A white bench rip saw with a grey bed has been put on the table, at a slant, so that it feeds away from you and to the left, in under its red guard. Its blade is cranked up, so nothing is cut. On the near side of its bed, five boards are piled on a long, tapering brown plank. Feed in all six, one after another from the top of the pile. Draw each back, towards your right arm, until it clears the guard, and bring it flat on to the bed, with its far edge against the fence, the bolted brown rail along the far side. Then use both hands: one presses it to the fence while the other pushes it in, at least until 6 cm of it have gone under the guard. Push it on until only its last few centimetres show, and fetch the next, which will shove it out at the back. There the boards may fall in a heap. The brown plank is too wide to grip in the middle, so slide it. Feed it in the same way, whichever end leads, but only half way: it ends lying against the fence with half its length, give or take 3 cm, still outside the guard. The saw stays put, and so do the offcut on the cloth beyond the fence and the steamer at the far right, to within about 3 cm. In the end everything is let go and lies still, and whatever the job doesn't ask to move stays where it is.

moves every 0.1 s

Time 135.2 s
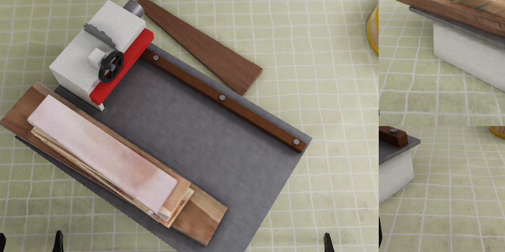C568 R573700283495536593600497507098 L424700282497540592600498504098

R500485503499500500495 L500500500500500500460
R500471506498500500495 L500500500500500500460
R500469507 L500500500500500500460
R500465511498500500500 L500500500500500500460
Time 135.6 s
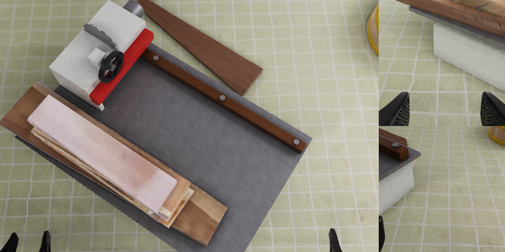C568 R573692285495537593600497507094 L424700282497540592600498504044

R500464514497500500500 L500500500500500500460
R499459517497500500500 L500500500500500500465
R500469513 L500500500500500500480
R500472516498500499500
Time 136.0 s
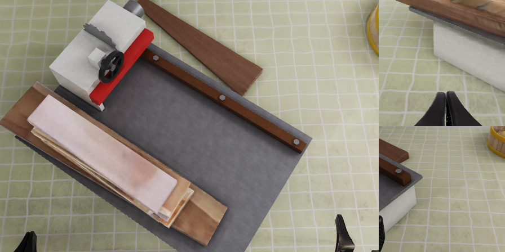C568 R573681289495540592600497507094 L424700282497540592600498504000

R500471520496500499500
R500465525496500499500
R500472519
R497477523498499499500
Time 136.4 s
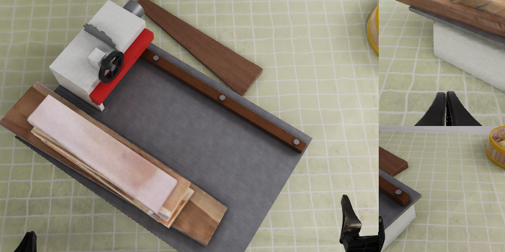C568 R573671295495543590600496507094 L424700282497540592600498504000

R494478528497498500500
R492475534497498500500
R493480525
R486487525498496500500
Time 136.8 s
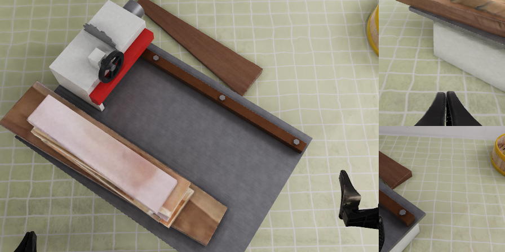C568 R570664304493546589599497510094 L424700282497540592600498504000

R480492529497494500500
R475493534497492499500
R481493526499494499500
R477493524500493500500
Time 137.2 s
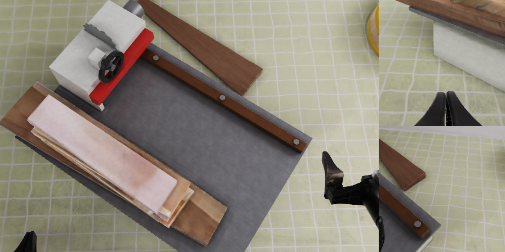C568 R564664313486550585598498517094 L424700282497540592600498504000

R471494525500492500500
R465494529500490500500
R473495522501493500500
R472495520501493500500
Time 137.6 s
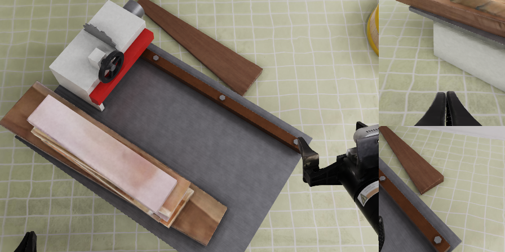C568 R554665320479553582596497527094 L424700282497540592600498504000

R467496520500492501500
R461494522501491501500
R470494517501493501500
R468495515501493501500
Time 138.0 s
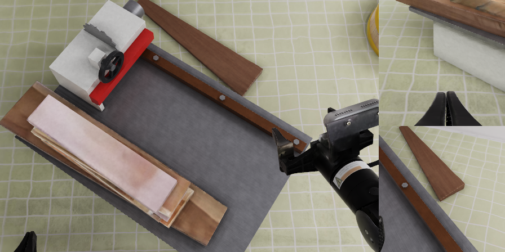C568 R543665325471555579593498536094 L424700282497540592600498504000

R465495515500493500500
R458495516500491501500
R469496513500494500500
R468497510500493500500 L499494500497500500500
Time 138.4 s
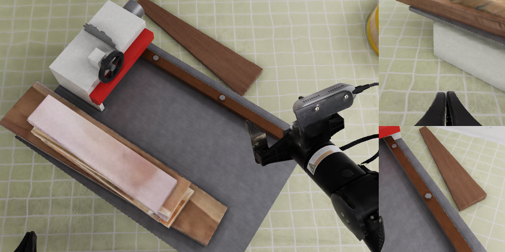C568 R532665329465556575590498544094 L424700282497540592600498504000

R463497509500493500500 L499487501494499500500
R458498509500491500500 L498481501491498500500
R467499507500493500500 L499485501493499500500
R468499505499494500500 L499485503492499500500
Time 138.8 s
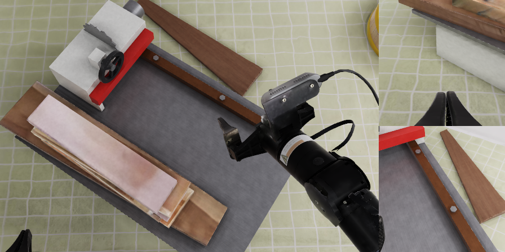C568 R520665331458556571586498551094 L423695282496547588600499505000

R463498504499493500500 L499484504491498499500
R457498503499492500500 L498480506489498499500
R467499502499494500500 L499485505492499499500
R467500500499494500500 L500486506492499499500
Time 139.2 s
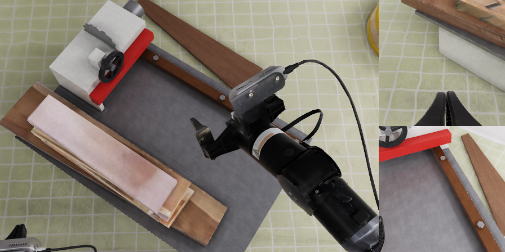C568 R508665332453557567581498558094 L423690284495556583600500506000

R463499499499493500500 L499486508490498499500
R457499498498492500500 L499483510489498500500
R467499498499494500500 L499487507492498500500
R467500496499494499500 L499488508492499500500
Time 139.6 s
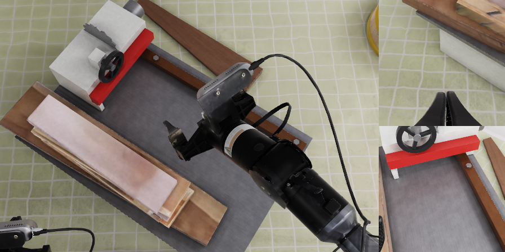C568 R496665331448558562576499565094 L422685286494564577600501507000

R463500494499493499500 L499489509491499500500
R458499493499492500500 L501487512490500500500
R468499494499494500500 L501490509492501500500
R468499492499494499500 L503491509493504500500
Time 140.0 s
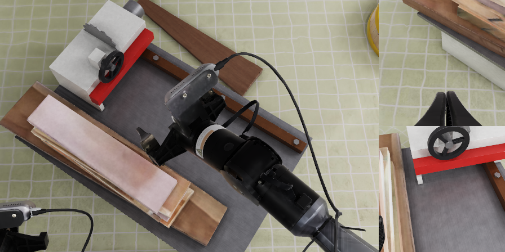C568 R484665329444560557571499570094 L422681289493571570600502507000

R465499489499493499500 L504491510493507499500
R460499487499492499500 L506489512493509499500
R469500490499494500500 L506492509495507499500
R469501488499494500500 L505491510497507498500
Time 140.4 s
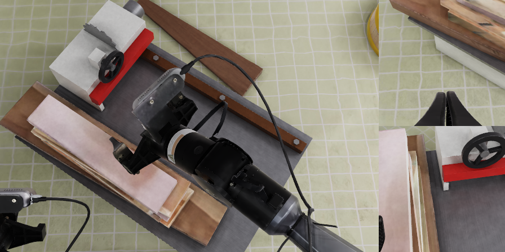C568 R473665325440561552566499575094 L423678293499575566600503499000

R468500486499493499500 L504490511498508498500
R468499487499493499500 L504489512498509498500
R471499487500494499500 L505490511499508498500
R480499491500496500500 L504493508499506498500
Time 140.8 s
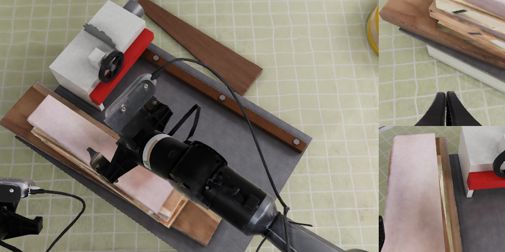C568 R463666321438562547560500580094 L424675296505576565599502490000

R484500493500497500500 L504494507500505498500
R486499494500497500500 L503494507500505498500
R487499494 L502494508500504498500
R489499495500498500500 L502494507501504498500
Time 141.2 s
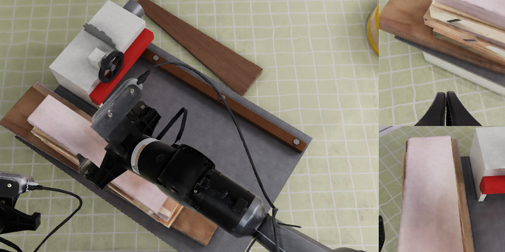C568 R459666319437563546558500581094 L424673298509576564599501485000

R489499495 L502494506501503498500
R490499496500498500500 L502495505501503498500
R490499497 L502495506500503499500
R491499497500498500500 L502495506500503499500
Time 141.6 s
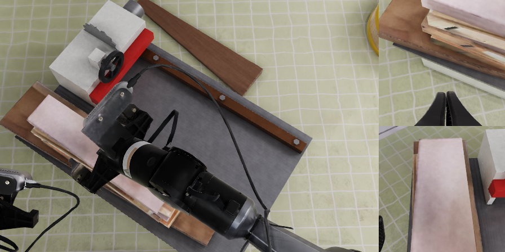C568 R456666317436563544557500582094 L425672299511575565598501482000

R493499498 L502496504
R496499499 L502498503
R497499500 L502499502
R498498500 L501499502
R498498500 L501499501
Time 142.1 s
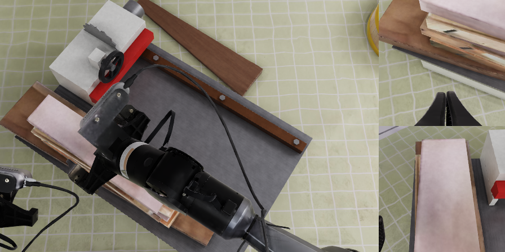C568 R456666317436563544556500583094 L425671300512575565598501481000

R498498500 L501499501
R498499500 L501499501
hold
hold
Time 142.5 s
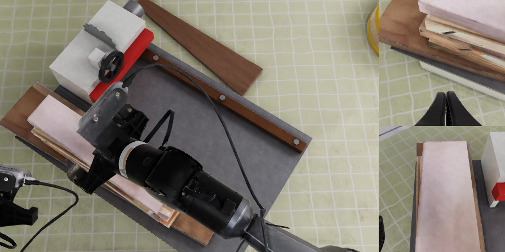C568 R455666317436563544556500583094 L425671300513575565598500481000

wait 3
R500505500498500498500
R501510501496500495500
R502515501495500493500
R503518501495500492500
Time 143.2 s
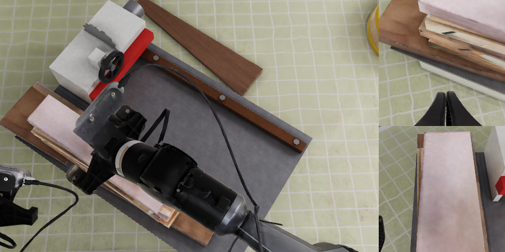C568 R455669316439568541555500583094 L425671300513575565598500481000

R503519501495500492500
R503517501496500493500
R503515502497500495500
R503509502498500497500
